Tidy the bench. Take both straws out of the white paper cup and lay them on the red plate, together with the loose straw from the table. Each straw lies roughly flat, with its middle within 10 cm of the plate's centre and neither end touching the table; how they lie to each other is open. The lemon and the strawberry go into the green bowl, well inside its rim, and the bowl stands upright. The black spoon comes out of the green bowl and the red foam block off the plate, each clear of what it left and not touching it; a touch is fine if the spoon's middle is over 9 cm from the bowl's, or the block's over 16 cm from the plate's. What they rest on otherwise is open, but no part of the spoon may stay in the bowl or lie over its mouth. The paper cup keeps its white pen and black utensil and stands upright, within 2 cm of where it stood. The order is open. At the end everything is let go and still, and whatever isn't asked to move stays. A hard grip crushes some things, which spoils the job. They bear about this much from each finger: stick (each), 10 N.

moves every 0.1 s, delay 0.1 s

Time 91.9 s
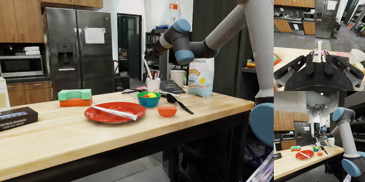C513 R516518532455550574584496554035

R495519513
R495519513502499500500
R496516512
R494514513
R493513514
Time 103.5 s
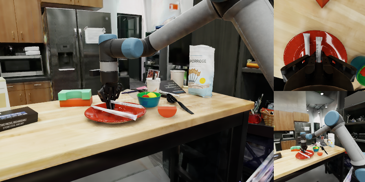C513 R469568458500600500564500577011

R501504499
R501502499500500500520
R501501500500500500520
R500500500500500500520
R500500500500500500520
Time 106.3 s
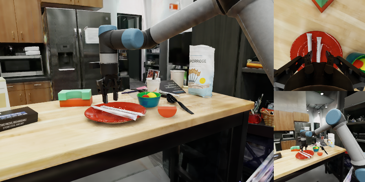C513 R469559457500600500564500577050

R500498501
hold
hold
R510497511500501501500
R537490534501503504500
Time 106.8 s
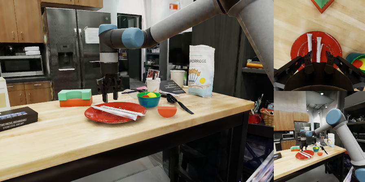C513 R469558457500600500564500577050

R574481561502504509500
R611474581504506513500
R598478568504505512500
R613478567506505513500
R613481556507505512500
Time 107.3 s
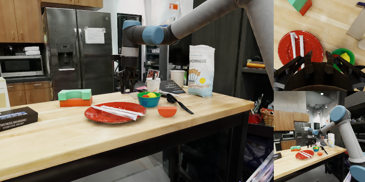C513 R490552475491600502567505574050

R600485544507504510500
R574490530506503507500
R546495517504502504500
R525499508502501502500
R512501503
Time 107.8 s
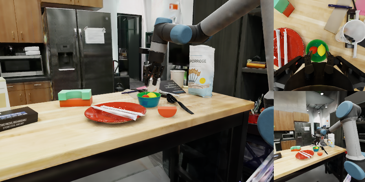C513 R516547488481598509569507572050

R505502501
R502502500
R501502499
hold
hold
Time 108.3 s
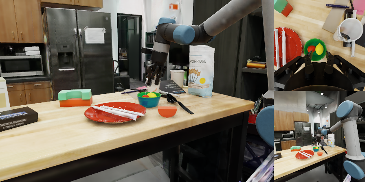C513 R518548488481598509569507572050

R506503508501500501500
R524511530504501504500
R552521557508503507500
R581530580513505509500
R572527569511504507500
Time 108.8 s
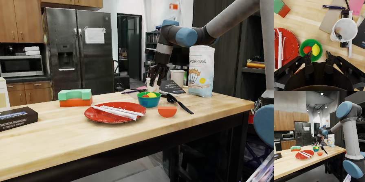C513 R524550495478597513570507572050

R587529571514505507500
R589527564514504505500
R581524553513504504500
R560518537509503503500
R538512522506502501500
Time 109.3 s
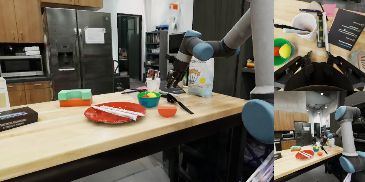C513 R548557516472592527573502569050

R520507511
R510505505
R504504502
R502503501
R501503501
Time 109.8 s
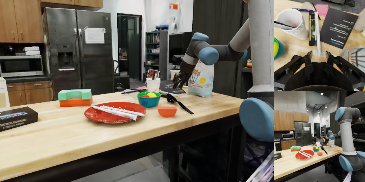C513 R556559520472591532573499568050

R500502500
hold
hold
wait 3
R498502501500498500491
R497506503500495501491
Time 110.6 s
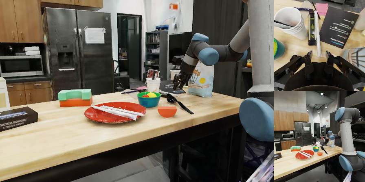C513 R556560520472591531573500568050

R497509504500493501491
R496511505500492501490
R497509504500493500500
R498509504500494500492
R498508504500495500492
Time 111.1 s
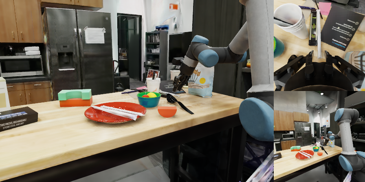C513 R555562521469591529569500572041

R498508504500496500493
R498508504500497500490
R498507504
R498507504
R498506503
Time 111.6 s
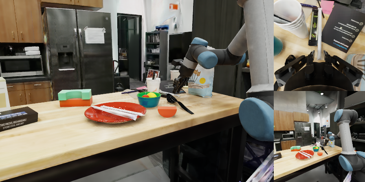C513 R554565521469591528566500575032

R498505503
R497505503
R497504502
R497504502
R497504502
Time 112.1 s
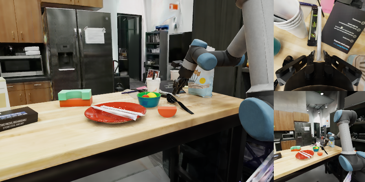C513 R554567522469591528566500575030

R497503502
R497503502
R497502502
R497503501
R497503501
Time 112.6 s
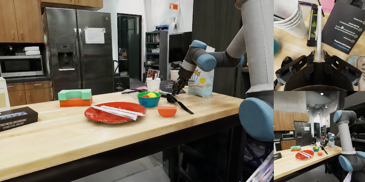C513 R553568523468591528566500575030

R497503501
R498503501
R498503502
R498503502
R498502502
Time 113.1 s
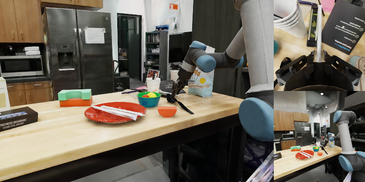C513 R553569523468591528566500575030

R498501501
R498501501
R498500500
hold
R499500500500500500487
R499500500500500500487
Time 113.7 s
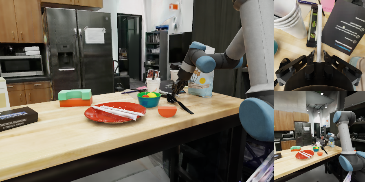C513 R553570523468591528566500575030

R500500500500500500487
hold
hold
hold
hold
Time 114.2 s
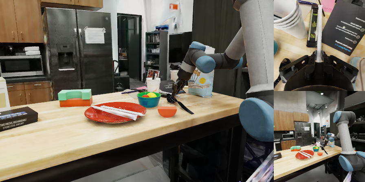C513 R552570523468591528566500575017

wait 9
R500494500
R500488500
R500482500
R500477501
R500474501
R500473501
R500474501
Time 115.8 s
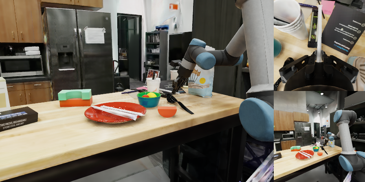C513 R553565523468591527566500575017

R500474501
R500474501
R500473501
R500472501
R500472501
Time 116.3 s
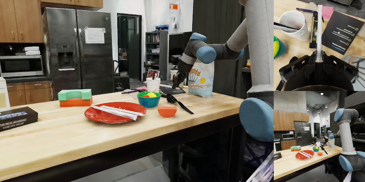C513 R553558523468591527566500575017

R500472501
R500474501
R500474501
R500473502
R500473502
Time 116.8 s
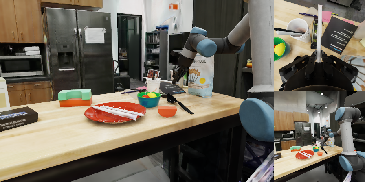C513 R553551523468591527566500575017

R500472501
R500472501
R500472501
R500473501
R500473501
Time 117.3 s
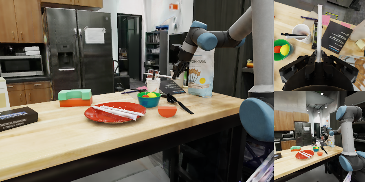C513 R553543523468591527566500575017

R500473501
R500473501
R500472501
R500472501
R500472501
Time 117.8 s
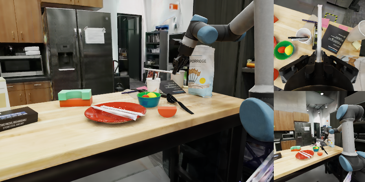C513 R553537523468591527566500575017

R500474501
R500474500
R500473500
R500472500
R500472500
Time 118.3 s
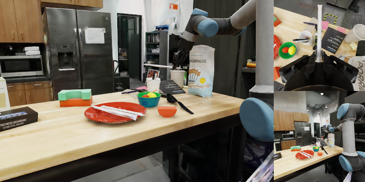C513 R552530523468591527566500575017

R500472501
R500472501
R500474501
R500479500
R500485500
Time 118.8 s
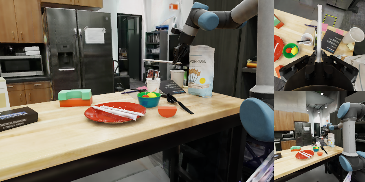C513 R552523523468591527566500575017

R500490500
R500493500
R500495500
R500496501
R500498501
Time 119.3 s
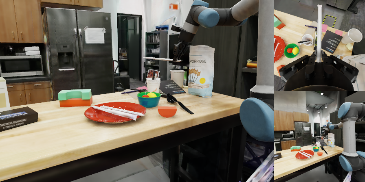C513 R552520523468591527566500575017

hold
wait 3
R491503493
R468509473499499500500
R436519443499499499500
R404529406
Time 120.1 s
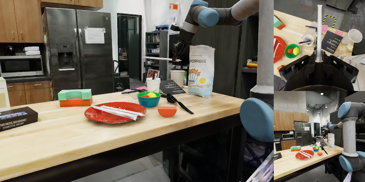C513 R550520521468591528566500575017

R416525416
R404531388499499499500
R430523413
R423529386
R444522411
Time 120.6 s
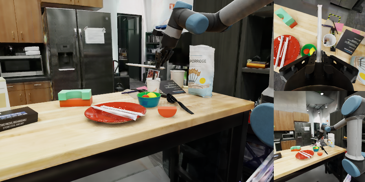C513 R524528495469591527565500576017

R440526387500498500500
R444528375
R457523397
R465522398501499501500
R476517419
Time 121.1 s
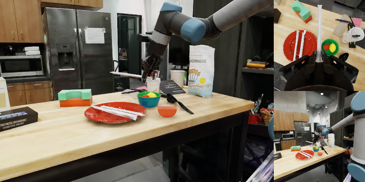C513 R507535462469591526565500576017

R485513442
R491508463
R496505479
R498503489
R499502494
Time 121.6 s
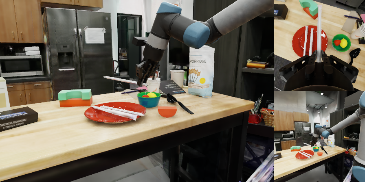C513 R503538446468591527564500576017

R499502496
R500502497
R500501498
hold
hold
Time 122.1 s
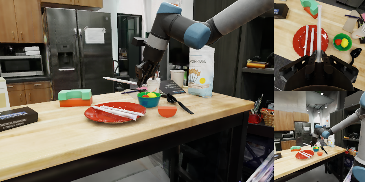C513 R503539445468591527564500577017

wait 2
R500506501
R500512501
R500518501
R500522501
R500525501
R500526501
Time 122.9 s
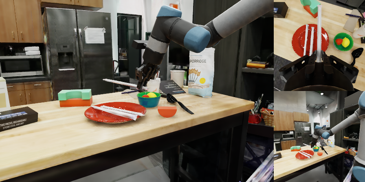C513 R503542445468591527564500577017

R500527500
R500527500
R500527500
R500527500
R500527500
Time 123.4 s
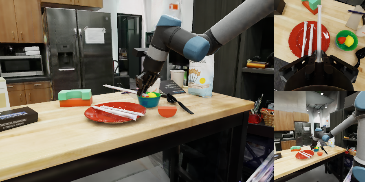C513 R503549445468591527564500577017

R500527500
R500527500
R500527500
R500527500
R500526500
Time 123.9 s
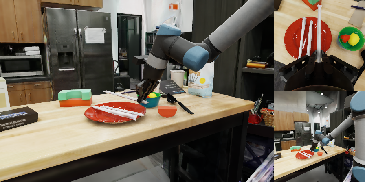C513 R503556445468591527564500577017

R501521500
R501515500
R501510500
R500507500
R500505500
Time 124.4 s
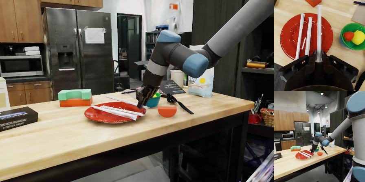C513 R503561445468591527564500577017

R500503501500500500513
R500502500500500500513
R500501500500500500513
R500500500500500500513
hold
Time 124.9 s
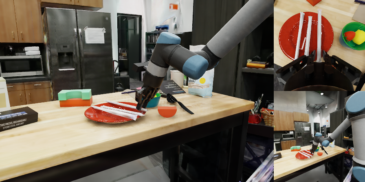C513 R503563445468591527564500577029

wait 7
R500493501
R500486501
R500481501
R500477501
R500479501
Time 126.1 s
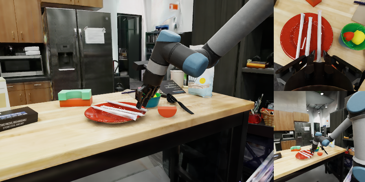C513 R503560445468591527564500577030

R500479501500500500530
R500478501500500500530
R500479501500500500530
R500483501500500501530
R500488501500500501517
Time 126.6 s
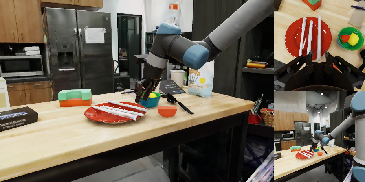C513 R503554445468591527564500577049

R500493501
R500496501
R499497501
R499498501
hold
